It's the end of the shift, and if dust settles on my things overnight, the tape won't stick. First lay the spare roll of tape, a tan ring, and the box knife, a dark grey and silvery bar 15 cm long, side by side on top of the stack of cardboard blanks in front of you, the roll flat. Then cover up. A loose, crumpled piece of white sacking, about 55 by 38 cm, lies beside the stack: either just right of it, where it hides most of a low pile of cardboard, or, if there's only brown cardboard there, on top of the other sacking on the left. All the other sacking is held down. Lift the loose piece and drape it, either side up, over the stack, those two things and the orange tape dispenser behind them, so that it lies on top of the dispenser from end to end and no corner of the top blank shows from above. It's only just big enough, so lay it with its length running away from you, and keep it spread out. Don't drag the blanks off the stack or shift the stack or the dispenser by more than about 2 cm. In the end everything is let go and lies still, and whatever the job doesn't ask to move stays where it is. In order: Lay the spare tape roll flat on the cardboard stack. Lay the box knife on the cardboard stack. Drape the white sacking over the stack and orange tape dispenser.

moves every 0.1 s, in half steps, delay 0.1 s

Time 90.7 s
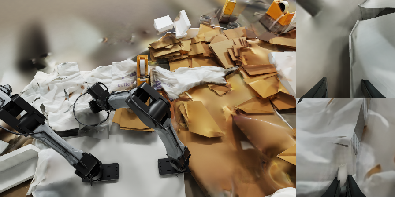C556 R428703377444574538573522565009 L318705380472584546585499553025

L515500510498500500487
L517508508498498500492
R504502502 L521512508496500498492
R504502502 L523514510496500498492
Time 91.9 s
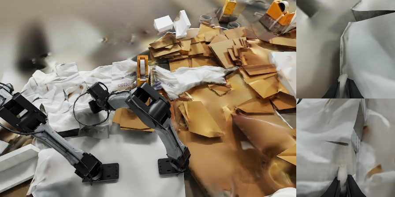C556 R427703377444574538573522565009 L321704382471584545584500555009

hold
hold
hold
hold
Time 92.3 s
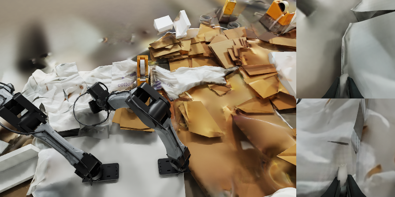C556 R428703377444574538573522565009 L321704382471584545584500555009

hold
hold
hold
hold
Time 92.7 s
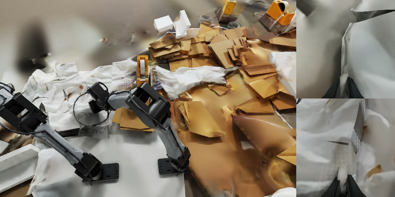C556 R428703377444574538573522565009 L321704382471584545584500555009

hold
hold
hold
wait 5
R507478491500502500493 L506464497504502502492
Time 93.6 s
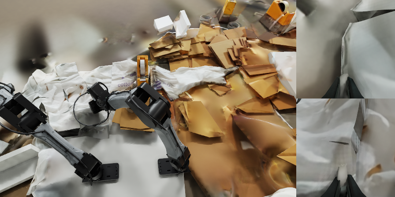C556 R428704377444574538573522565009 L321705382471584545584500555009

R514456483502504500493 L511430495510504505492
R521432476504504502493 L515398493513506507492
R517412474506504505493 L515384493517506510492
R515408473506506505493 L515388489515506510492
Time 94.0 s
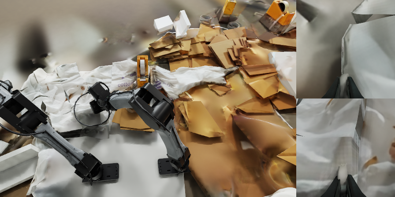C556 R431698374445575538574521564009 L324691381469581550585500553009

R516412478506508503493 L514400483514506505492
R522418482506510503493 L516410483514504505492
R524418484506510503493 L515410487514504505492
R531416489508510503493 L517402490515502508492
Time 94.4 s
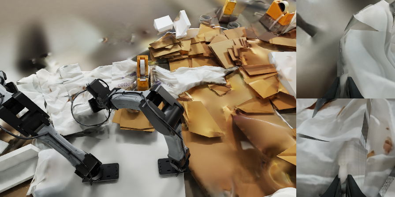C556 R434687370447574540575520562009 L330675381470577557587498548009

R537416492508510503493 L521394494517502510492
R545414496510512505493 L530386503519504512492
R556414500510512503493 L541386508519504512492
R560426504510512503493 L545400515517502510492
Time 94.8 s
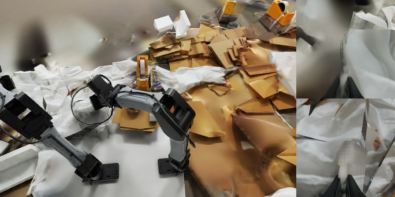C556 R440675368447572544577519560009 L336658381469570564590499545009

R559438508508512501493 L544414519516502506492
R557452512506512499493 L537432516514500501492
R555456512506512499493 L533436513514498501492
R555452512506510501493 L533428515516498504492
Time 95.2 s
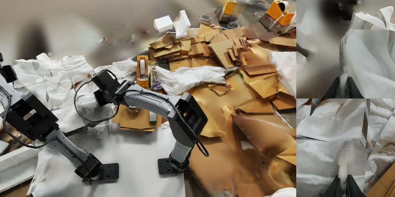C556 R448667368449571548580519557009 L346646384471565570592499540009

R555452512506510501493 L535424514516498504492
R555450512506510501493 L537420514516498504492
R555450510506508499493 L535420514516498504492
R553448511508508501493 L533416515516496506492
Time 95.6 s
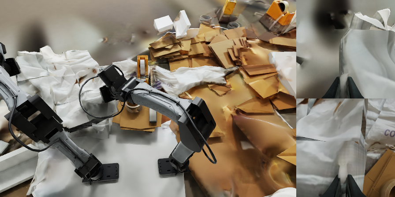C556 R456661369451571551583518553009 L355637387473562574593498536009

R553440509510510501493 L534408520519498506492
R556436506510512499493 L538402520521500506492
R554436505510512497493 L534408520522500504492
R554426501513518495493 L537416528522506500492
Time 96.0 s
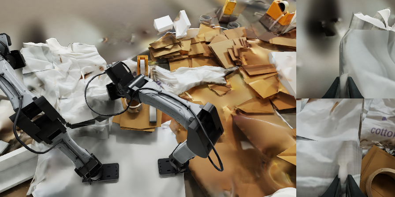C556 R465656369455571554585516549009 L365628391476557579595497531009

R557418496515522493493 L541424534524510498492
R555418493517524494493 L539432536522510496492
R555418492521526496493 L542432538525512494492
R555420490522526496493 L546426539525512494492
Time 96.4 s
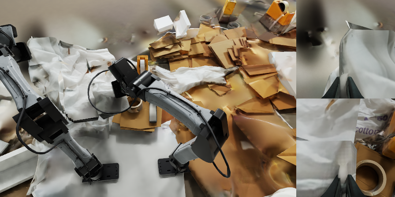C556 R473649367465571561591509541009 L375621397486552584597492521009

R558424488522526496493 L548432539525512494492
R559424490524526496493 L548428541525512494492
R560426488524528496493 L548430539525512492492
R558428488522528496493 L548430539525512492492
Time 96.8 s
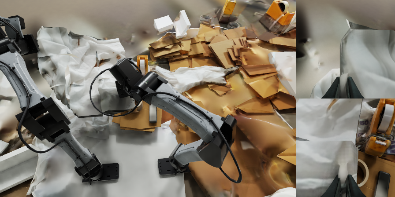C556 R481641364475566571595503531009 L386615403498544590599487508009

R560432488522528496493 L550438541523512492492
R559436490524528496493 L552440541523512492492
R559440490524528496493 L552442543521512490492
R561448492520526498493 L552452543517510492492
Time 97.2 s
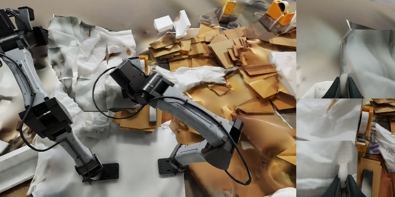C556 R489636362487561578598496520009 L399609410511536593599484495009

R563454494516524500493 L552460545515508493492
R559458496514522499493 L544474547511506493492
R559468498512520501493 L541486550507504493492
R560474500510520501493 L541494554505502494492
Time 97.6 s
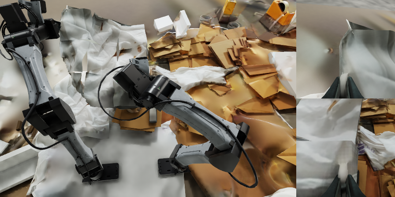C556 R497633361495557582599493511009 L412604415521530593597482484009

R560480500508518501493 L538504558502502496492
R564492502506520501493 L538516564500500496492
R564500504504520498493 L536520566500500496492
R562504504504520496493 L536520566500498496492
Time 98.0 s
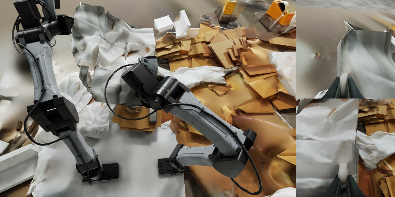C556 R505631360500555583600495503009 L425604420530528591595482474009

R560504504504520496493 L538518566500498498492
R560504504504518496493 L540516566500498498492
R558502504504518496493 L538514566500498498492
R556500504504518496493 L538516566500498498492
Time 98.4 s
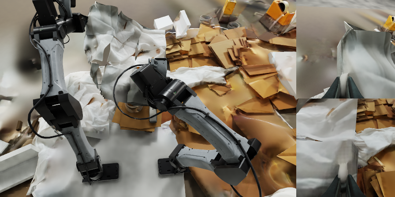C556 R513633361508555583600495494009 L438606427537528588593481467009

R554502503502516496493 L540518566500498498492
R550502505502514496493 L536520564500496498492
R536500504502510496493 L516520556500494498492
R528500503502508498493 L507518551500492498492
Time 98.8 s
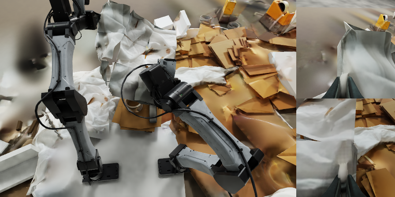C556 R521634361514554583599494487009 L449607432543528586590481461009

R526500503502508498493 L503514549500492498492
R528500501502508498493 L505514547500492498492
R526500501502506498493 L503516547500492498492
R522498502502506498493 L498520544498490498492
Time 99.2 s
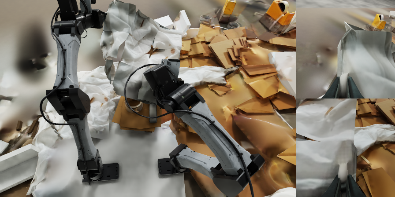C556 R524635362517554583598495483009 L454607435546527585589481458009

R518498502500506496493 L492518541498488498492
R516498502 L490518541498488498492
R516498502 L490518541500490498492
R516500502500506498493 L490518541498490498492
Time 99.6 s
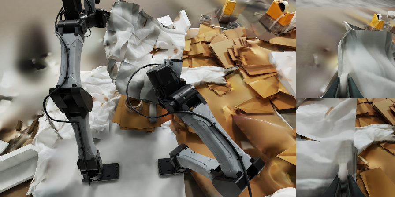C556 R526636362519554582598494482009 L457608436547527584588481457009

R516500500 L488520541498490498492
R514498499 L484518539500488498492
R510496499 L478516534500488498492
R508496501 L476516534498486498492
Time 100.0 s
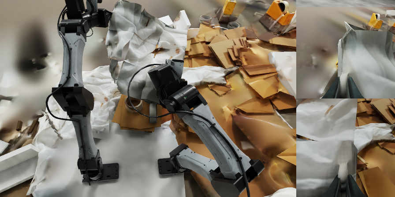C556 R527636362519554582598494481009 L459608437548527584588481456009

R508496501 L475518532498486498492
R508496501 L475518532498486498492
R506496499 L477518528498488500492
R504496498 L482514520498490500492
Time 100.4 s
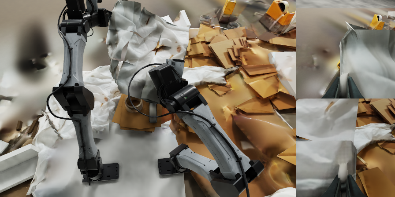C556 R527636362520554582598494480009 L458610440546527585589480458009

R504496498 L487504513500494500492
R504498498 L492492503
L494486499
L496492498
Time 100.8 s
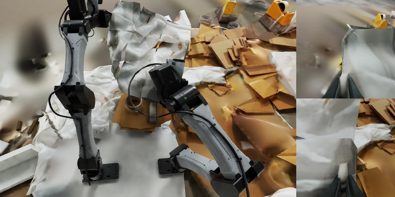C556 R527636362520553582598494479009 L457611441544528585589480460009

L496498500
L496504502
L496502502
L496502502
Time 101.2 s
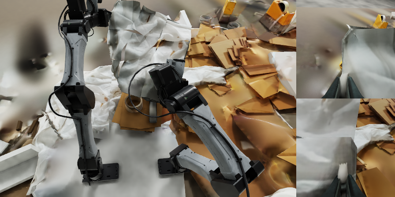C556 R528635362521553582598494479009 L457610441544527585590480460009

hold
hold
hold
hold
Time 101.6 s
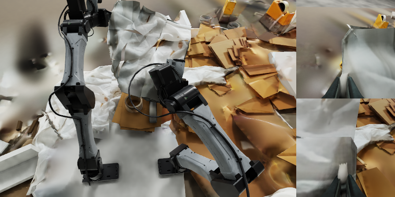C556 R528635362521553582598494479009 L457610441544528586590480460009

hold
hold
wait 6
R500528502493496507493 L496532498493496507492
R502556502487492513493 L494562495487492513492
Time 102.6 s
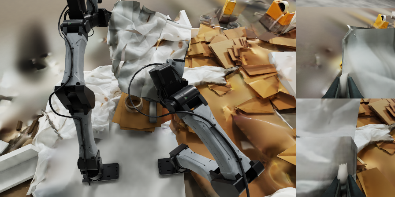C556 R528635362521554582598494479009 L457611442544528585590480461009

R498576502482488516493 L493580491482490518492
R490590499476484520493 L492568479484488522492
R488596497474482521493 L491548471489488525492
R486588495478482520493 L487528467493488525492
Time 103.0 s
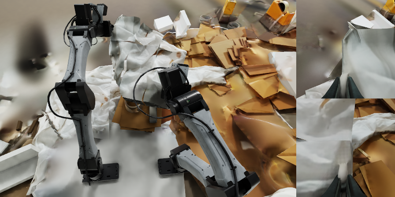C556 R531647362513563577598501482009 L456631442538545581593481467009

R480586484478482520493 L486528458495488526492
R477586472478484520493 L485536452493490525492
R479580472480488518493 L487532452494492521492
R480576464480490518493 L489530447494496518492
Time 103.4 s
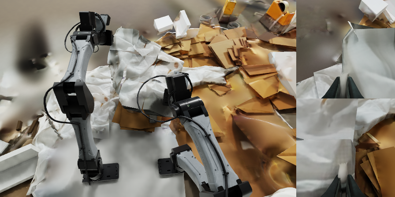C556 R529658359503570571599508488009 L454642437529556578596488473009

R478576456480492518493 L490534441494500516492
R479580448478494518493 L491536433492502515492
R481578448474496517493 L494542437491504511492
R481572448474498517493 L494548441489506509492
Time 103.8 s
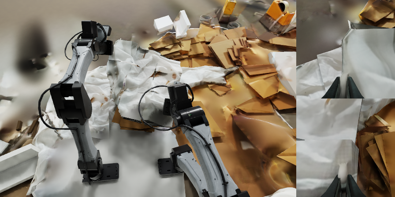C556 R528668351495576565599513491009 L453652429525564573596491475009

R482562458476500516493 L495540451491508507492
R482556460477502514493 L496544455489510505492
R480552464477500514493 L498544460490510503492
R481548466479500512493 L500542460490512501492
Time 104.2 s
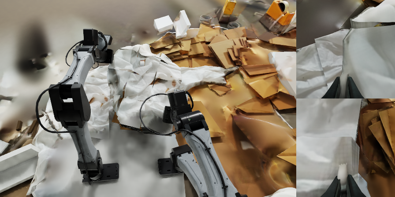C556 R527675345493582556598516489009 L451662424524570567596491475009

R482536476483500510493 L503522468494512499492
R484534478485502511493 L503520468494510497492
R486534478483502508493 L503526468492510497492
R486536478483502508493 L503530466490510497492
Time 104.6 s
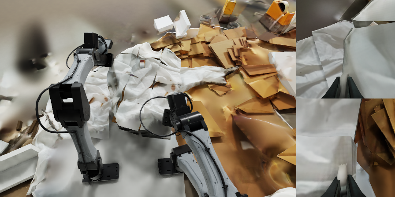C556 R526678343491585552598517489009 L451666423526573564596490473009

R486532480485502509493 L503526468492510497492
R488532483485502509493 L503526470490508497492
R488530483485502507493 L503528470490508497492
R488528483487502507493 L505528472490508497492
